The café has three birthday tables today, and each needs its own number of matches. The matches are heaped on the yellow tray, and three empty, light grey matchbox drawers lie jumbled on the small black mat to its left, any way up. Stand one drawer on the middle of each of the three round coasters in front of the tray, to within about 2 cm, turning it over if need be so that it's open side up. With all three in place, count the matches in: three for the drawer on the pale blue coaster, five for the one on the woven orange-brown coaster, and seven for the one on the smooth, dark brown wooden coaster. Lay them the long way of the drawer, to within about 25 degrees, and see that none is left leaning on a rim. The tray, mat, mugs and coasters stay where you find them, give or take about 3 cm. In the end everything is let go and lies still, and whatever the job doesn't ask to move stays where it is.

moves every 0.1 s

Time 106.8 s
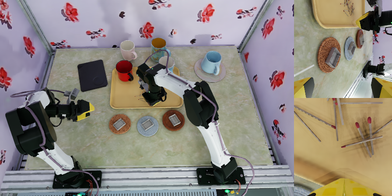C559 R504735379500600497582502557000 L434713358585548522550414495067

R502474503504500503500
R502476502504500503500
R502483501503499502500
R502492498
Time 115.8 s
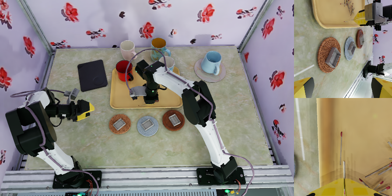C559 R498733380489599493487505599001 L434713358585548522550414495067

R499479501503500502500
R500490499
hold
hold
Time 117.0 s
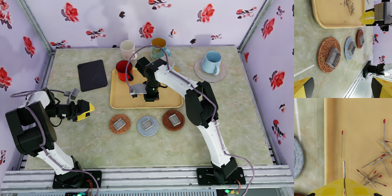C559 R497729380488599495487503599001 L434713358585548522550414495067

hold
R500502500
R501503500
R501503500
R507503496501507501500
R514502493502514503500
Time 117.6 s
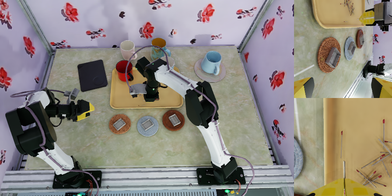C559 R498730378488599494489505599001 L434713358585548522550414495067

R520501488503521505500
R520491491507526508500
R516486496510529510500
R516486500510531511500
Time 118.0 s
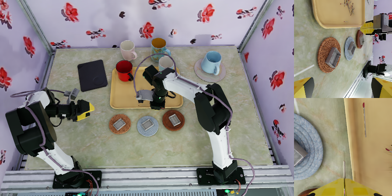C559 R506730370486599497509505600001 L434713358585548522550414495067

R517491500510532511500
R519494499509532510500
R520494498509532510500
R519493500510532510500
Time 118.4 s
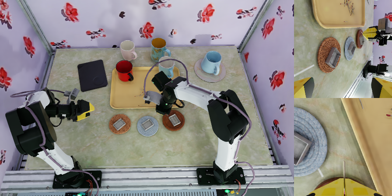C559 R512730364480598505535502594001 L434713358585548522550414495067

R520492500510533510500
R520493499510533510500
R520493498510533510500
R520494497509532510500
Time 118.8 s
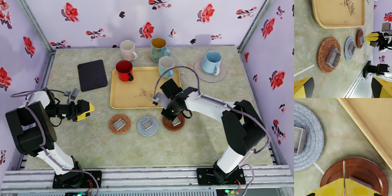C559 R518729360477596515557501582001 L434713358585548522550414495067

R520493498509532509500
R518494500509530509500
R514495503509525507500
R511500504506519505500
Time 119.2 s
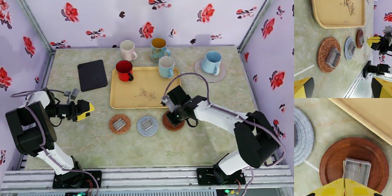C559 R524728356477594525577502563001 L434713358585548522550414495067

R508504506505515503500
R507506505504511502500
R506506504503509501500
R506506503503508501500
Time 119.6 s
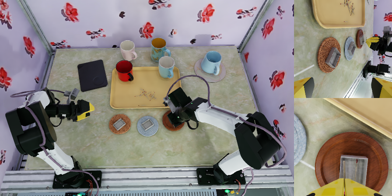C559 R526730355479594526582503557001 L434713358585548522550414495067

R506507503503508501500
R507509501503507500500
R505507503503506500500
R503505504504505501500
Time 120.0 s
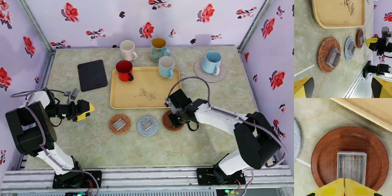C559 R527731355481595525584503554001 L434713358585548522550414495067

R502503505504504501500
R502503505504503501500
R502503505504503501500
R502503505504503501500
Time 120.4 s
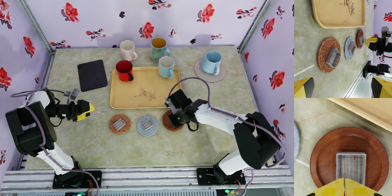C559 R527732355481595526585503552001 L434713358585548522550414495067

R502502504503503501500
R500499504503502501500
R500498504
R500498502
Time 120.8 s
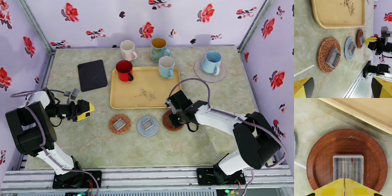C559 R528733356481594529586502551001 L434713358585548522550414495067

hold
hold
hold
hold
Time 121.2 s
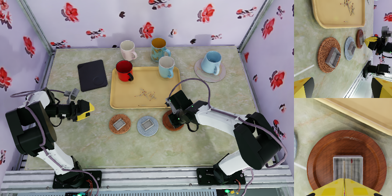C559 R528732356481594530586502551001 L434713358585548522550414495067

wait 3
R502504499498500499500
R503508498497501498500
R503510495496500497500
R504512492496500497500
R504512493496500497500
R504511494496500497500
R502508497497500498500
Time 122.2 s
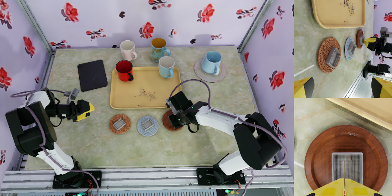C559 R528733355482594529586502550001 L434713358585548522550414495067

R502508498497500498500
R502507498497500498514
R501507497497500498509
R500498499500500500505
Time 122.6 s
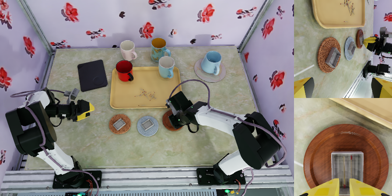C559 R528734355482594528586502550010 L434713358585548522550414495067

R498487502503500503500
R488482513504498503500
R479478524503497503500
R478479524503496502500
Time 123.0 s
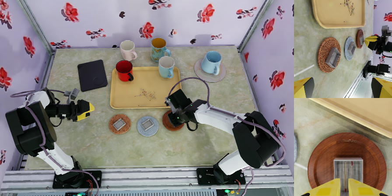C559 R527732357481594529586502550009 L434713358585548522550414495067

R473485528500495500500
R473494525496493497500
R468497529494491496500
R476497519496492497500
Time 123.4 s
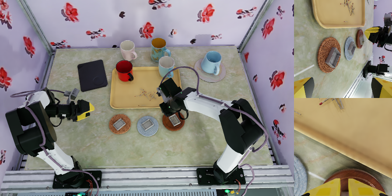C559 R517729369482594528585501552009 L434713358585548522550414495067

R477497516495491497506
R475498517493490496506
R467498526492489495500
R465499526492489495500
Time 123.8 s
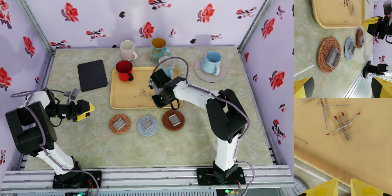C559 R511729377484595525583499556014 L434713358585548522550414495067

R469499519491489495500
R474500512491489496500
R480501507491490496500
R488502499492492497500
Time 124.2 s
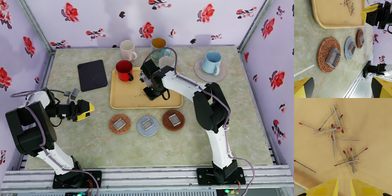C559 R501729388486597521579498561014 L434713358585548522550414495067

R490506496491493497500
R491509495491493497500
R489511497491493497500
R490511496492494497500
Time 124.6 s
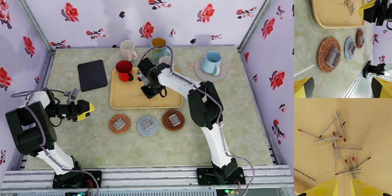C559 R499731389488598517578499563014 L434713358585548522550414495067

R491509495493494498500
R491507495493494498500
R491506496494494499500
R491507496494494499500
